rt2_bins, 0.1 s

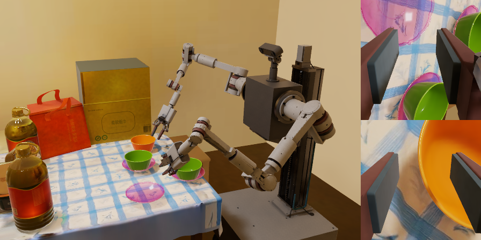R 600 -337 108, 53 15 -83, 61 -75 26, 39. L 725 254 207, 19 -69 -70, 16 -68 71, 29. Base. Camera 1088 1511 905, -31 -89 -34, -94 33 0

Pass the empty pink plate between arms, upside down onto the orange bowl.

0 128 128 128 128 128 128 124 131 128 120 128 127 129 162 128 128 128
